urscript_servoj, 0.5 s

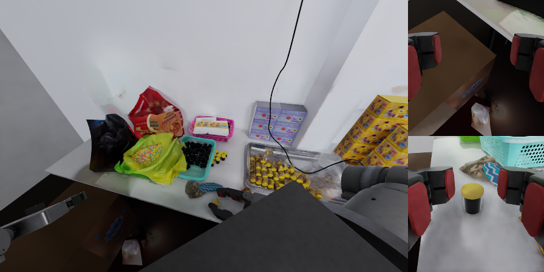R joints 49 -85 82 93 -54 29 -140, 423 -229 46, 79 53 -31, 56 -83 1, 69. L joints -101 -115 92 -123 23 85 8, 707 428 104, 73 3 -68, 2 -100 -1, 106. Torso joints 559. Base. Head -27 38. Camera 127 -28 756, 70 -34 -63, -45 -89 -2
servoj([0.8579, -1.4867, 1.4351, 1.6181, -0.9421, 0.5108, -2.4470]) # right
rq_move(88) # right
servoj([-1.7571, -2.0113, 1.6143, -2.1527, 0.4092, 1.4836, 0.1432]) # left
rq_move(0) # left
set_torso([0.559])
set_base([0.000, 0.000, 0.0000])
set_head([-0.4713, 0.6640])

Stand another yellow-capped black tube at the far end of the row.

servoj([0.7597, -1.4172, 1.3936, 1.8201, -0.9844, 0.4067, -2.3495]) # right
rq_move(0) # right
set_base([0.000, 0.000, -0.0004])
set_head([-0.4696, 0.6622])
